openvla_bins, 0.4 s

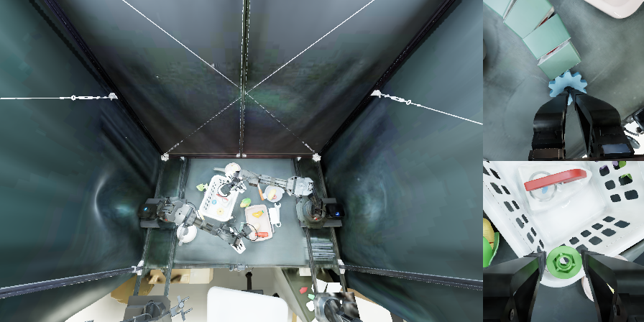R -57 160 1169, -28 40 87, -65 -74 13, 33. L -44 508 1140, 3 43 90, 62 70 -36, 0. Camera 1269, 2 -44 -90

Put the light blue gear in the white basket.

86 130 141 149 102 95 0 128 128 128 128 128 128 0
